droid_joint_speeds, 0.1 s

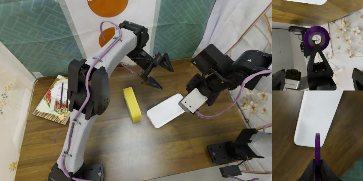R joints 34 74 58 -60 -2 -95, 211 -160 163, 19 17 -97, 74 62 25, 5. L joints -35 141 132 -88 63 -75, 289 -75 192, -56 -70 -45, 74 -66 12, 86. Camera 3 86 665, 47 -7 -88, -16 -99 0

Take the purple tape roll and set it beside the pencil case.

[-0.13, 0.16, -0.13, -0.14, 0.03, 0.36, 1.00, 0.00, 0.02, 0.05, -0.05, 0.00, 0.02, 0.04]
